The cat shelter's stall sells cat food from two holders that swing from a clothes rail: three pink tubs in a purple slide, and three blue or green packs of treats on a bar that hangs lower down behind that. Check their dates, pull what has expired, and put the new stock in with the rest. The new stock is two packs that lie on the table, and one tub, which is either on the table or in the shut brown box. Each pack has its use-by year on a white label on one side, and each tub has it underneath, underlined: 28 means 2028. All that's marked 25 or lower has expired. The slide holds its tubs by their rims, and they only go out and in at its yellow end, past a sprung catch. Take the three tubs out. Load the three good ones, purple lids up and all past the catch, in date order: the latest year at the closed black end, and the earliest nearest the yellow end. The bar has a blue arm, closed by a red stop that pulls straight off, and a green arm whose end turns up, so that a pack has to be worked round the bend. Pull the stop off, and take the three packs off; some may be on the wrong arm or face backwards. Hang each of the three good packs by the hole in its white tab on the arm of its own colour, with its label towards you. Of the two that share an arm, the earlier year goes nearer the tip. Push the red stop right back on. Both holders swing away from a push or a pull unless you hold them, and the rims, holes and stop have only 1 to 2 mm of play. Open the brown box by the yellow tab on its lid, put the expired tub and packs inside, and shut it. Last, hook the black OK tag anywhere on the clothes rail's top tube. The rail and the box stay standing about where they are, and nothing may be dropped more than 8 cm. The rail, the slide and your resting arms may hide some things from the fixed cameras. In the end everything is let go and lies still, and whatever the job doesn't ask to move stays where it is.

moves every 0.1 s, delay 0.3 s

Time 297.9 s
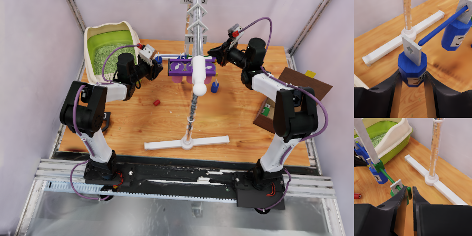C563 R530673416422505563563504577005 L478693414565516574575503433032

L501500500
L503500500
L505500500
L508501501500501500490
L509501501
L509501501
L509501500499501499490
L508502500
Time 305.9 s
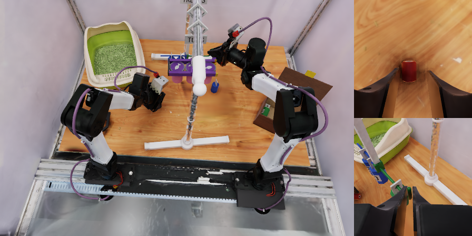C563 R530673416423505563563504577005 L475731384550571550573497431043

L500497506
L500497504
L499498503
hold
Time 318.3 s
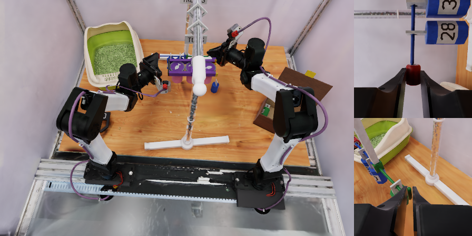C563 R529674416423505563564505577005 L475680413563506578496600495022

L510494497502504499490
L509494498502504499490
L507494498502503499490
L505494499502502499490
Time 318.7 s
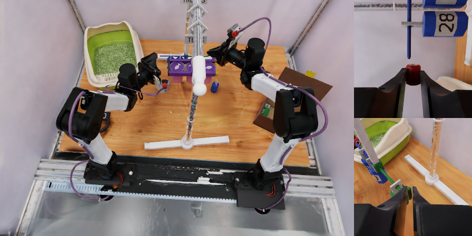C563 R529674416423505563564505577005 L474680413562507578496600495022

L504494500502502499490
L503495500
L502496501
L501497501
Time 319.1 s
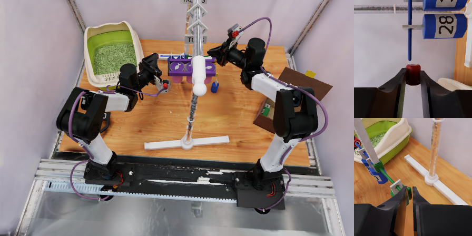C563 R530673416423505563564504577005 L476680413563506577496600495022

L500498501
hold
hold
hold
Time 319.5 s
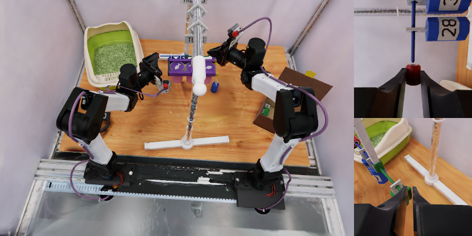C563 R530673416423505563563504577005 L476679413564505577496600497022

hold
hold
hold
hold
L497501501500498501490
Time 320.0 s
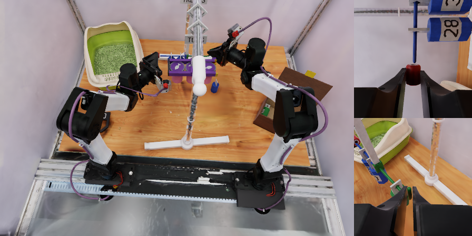C563 R530673416423505563563504577005 L476678413564505577496600497022

L496501501500495501490
L497501499500495501490
L498501497500495501490
L498501497500496501490
L497501497500496501490
L496501497500497501490
L496501497
L497501497
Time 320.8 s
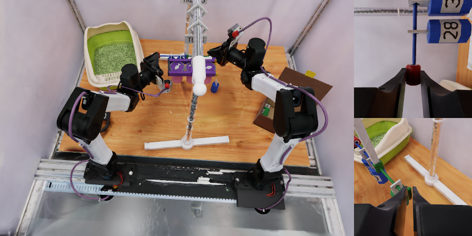C563 R530673416423505563563504577005 L477678413562505578496600497022

L497501497
L497501497
L498501497
L498500497
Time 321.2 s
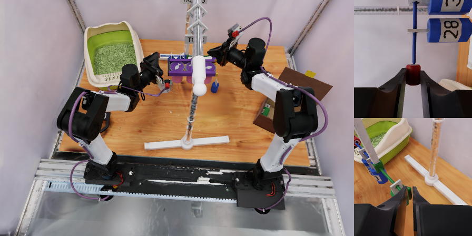C563 R530673416423505563563504577005 L476678413561505579496600497022

L499500498
hold
hold
hold
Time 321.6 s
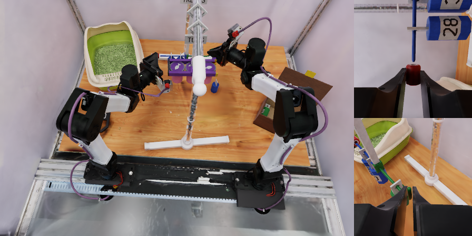C563 R530673416423505563563504577005 L476678412561505579496600497022

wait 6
L501502500
L502502500
L504502501
L506502501499501500490
L507502502
L507502503499501500490
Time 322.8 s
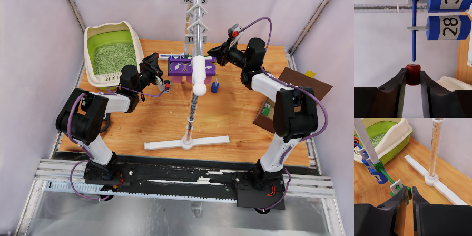C563 R530673416423505563563504577005 L476678412561505579496600497022

L506500504
L506499505
L506499505
L506499505
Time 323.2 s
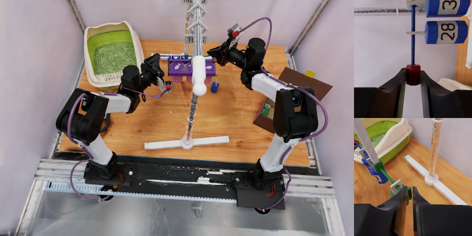C563 R530673416423505563563504577005 L477679411561506579495600496022

L505499505
L505499505
L506499505
L506499505
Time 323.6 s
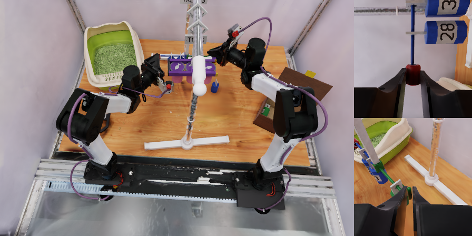C563 R530673416423505563563504577005 L477679412560506579495600496022

L505499504
L503499502
hold
hold
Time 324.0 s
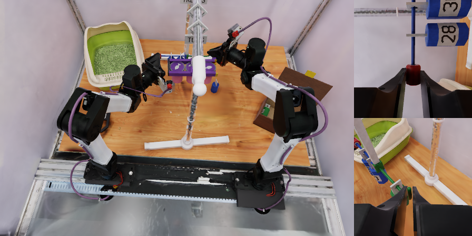C563 R530673416423505563563504577005 L479679412561506579495600496022

hold
L500500501
L501499501
R498500500 L505499502
R497500500 L508500502
R495500500 L512500502
R495500500 L515500501500501499490
R494500499 L517500499
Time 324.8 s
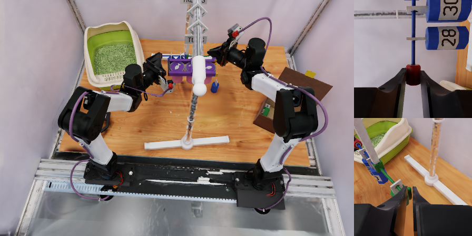C563 R530673417423505563564504577005 L480679413562506579495600496022

R493500498 L519500497500503499490
R492500498 L518499495500504499490
R492500497 L518499493500506499490
R492500496 L518499493500507499490
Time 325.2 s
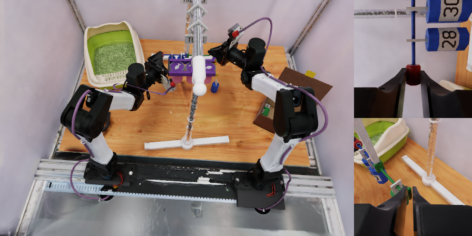C563 R531673417424505565565502576005 L480679415559506581495600496022

R492500496498498501496 L518499492501507499490
R493500496498498501496 L516499492501507499490
R495500496498498501496 L514498492500508499490
R497501497498498501496 L510498491500507499490
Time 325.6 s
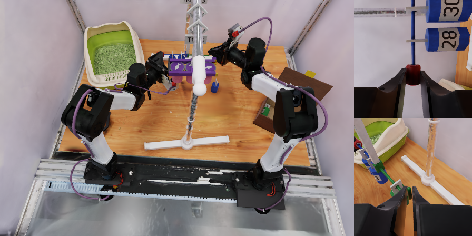C563 R531673418424505565565502576005 L481679415558506581495600496022

R499501497 L507498491500507499490
R500500497 L505498491500507499490
R501501497 L503499491500507499490
R501501497 L503499491500507499490
R500501497 L503498491500506499490
R500501497 L503499491500505499490
R500501497 L503499491500505499490
R500501497 L503499491500505499490
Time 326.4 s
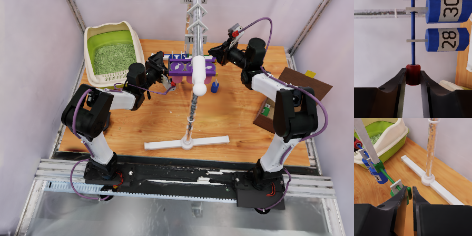C563 R531673418424505565565502576005 L481679415559506580495600496022

R500501497 L503499491500505499490
R500501498 L503499492500504499490
L503499494500503500490
L504499496
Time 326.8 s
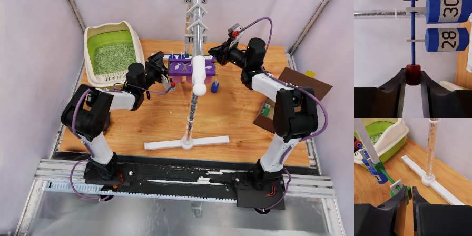C563 R531673417424505564565503576005 L481679414560506580495600496022

L504499498
L503499499
L503499499
L503500499
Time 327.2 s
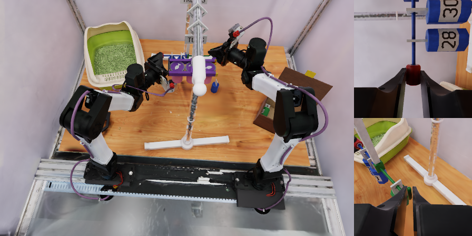C563 R530673417423505563563504577005 L481679413561506579495600496022

L502500499
R502500502
R502500502 L498500502
R502500502 L498500502
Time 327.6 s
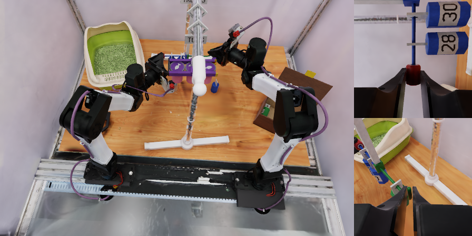C563 R530673416422505562563505578005 L482679413564506577495600496022

R502500502 L498500502
R502500502 L498500502
R502500502 L498500502
R501500502 L498500502500498500533
R501500502 L498500502500498500533
L497500502500498500528
L491499505500497500500
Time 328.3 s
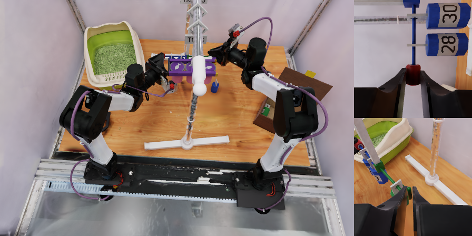C563 R530673416422505562563505578005 L482679412564506577495600496025

L489499505500496500500
L491499505501497500500
L492498504501497499500
L493498504
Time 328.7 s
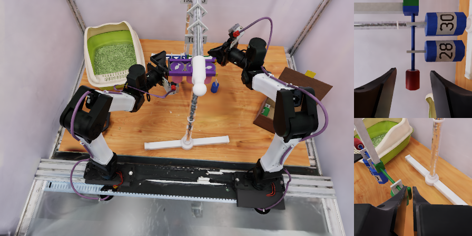C563 R530673416422505562563505578005 L484679411565506576495600496053

L496498502
L498498501
L500498501
hold
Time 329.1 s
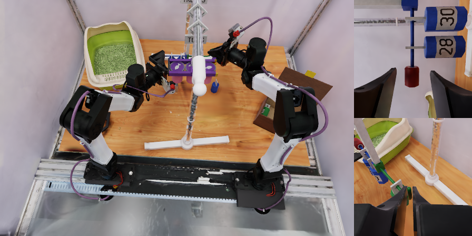C563 R530673416422505563563505578005 L483679412564507576495600496053

hold
hold
hold
L500503500
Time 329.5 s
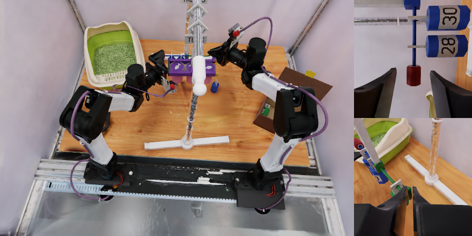C563 R530673417422505563563505577005 L482678412564505577496600497053

L500503500
L501503500
L500503500
L500503500
L500503500
L500502500
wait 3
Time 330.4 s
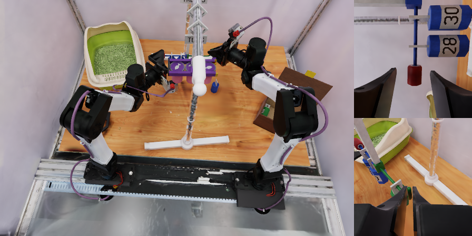C563 R530673417423505563563505577005 L482678413564505577496600497053

R502502499500500498496 L501501496
R504503499499499497496 L501501492
R508502500500499495496 L495503483
R512501500500499493496 L490505474498500500500
R514499499500499493496 L473507470493494496500
R517497499501499493496 L460505471490489492500
R514496498501499495496 L449517473481478486505
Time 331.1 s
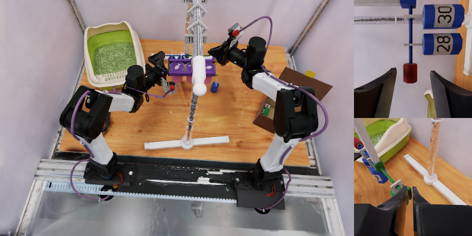C563 R531673417423507563563503577005 L481682410563508577495600494053

R511496496501498497496 L443532474472471482505
R508497495500498498532 L447542472466467479507
R506497495500498499532 L448547470464466478500
R506496495501499499527 L451548467463466478507
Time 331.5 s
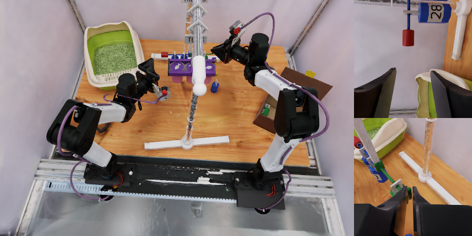C563 R534672419424509564564499577005 L468683401552511585507598483058

R503491496504498500500 L452551464463466478505
R502488496505498500500 L454551462462466478507
R502488496505498500500 L455546463463467478500
R505488492505497500500 L455538465465466478506
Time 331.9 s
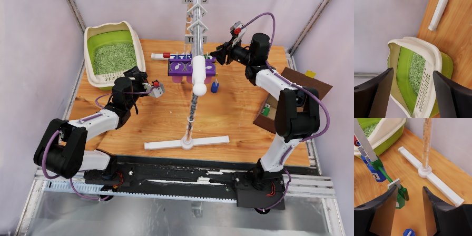C563 R535675418424513564565502576036 L454692394529529591536585462065

R509488487505496500500 L458531466467467477500
R517488479504496500500 L461529465467468477507
R523492471502496500500 L463528464467469477500
R524495472501497500500 L465529464467470476507
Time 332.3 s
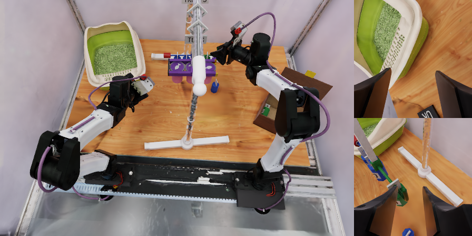C563 R536673418424512564564500577036 L441703386509554584566560454072

R521498475 L468531463466471475500
R511504482501497500500 L470531462466472475506
R503511486500496499500 L472528464467472475500
R500532487500494497505 L474524468470474476506
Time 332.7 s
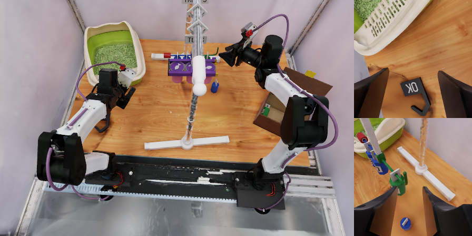C563 R545668412424509565565497576036 L426709379496574567589533469080

R501547487501492495505 L475522472473476478500
R505570485499490494509 L483515479481483483500
R507587485498489493506 L491509485487490488500
R508599485495490493510 L501502490493497493500
